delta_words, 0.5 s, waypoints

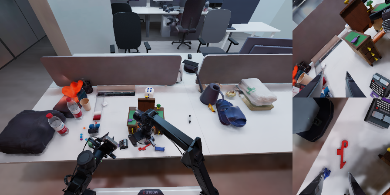R -4 743 344, -12 99 -11, -55 2 84, 36. L -193 648 325, 29 17 94, 71 62 -33, 35. Camera 865, 1 72 69, 100 -1 0

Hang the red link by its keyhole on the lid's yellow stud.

R left 27 down 71 tipaway 4 cw 2 tipright 3 close 1 L left 1 tipaway 1 cw 1 tipleft 1 open 1
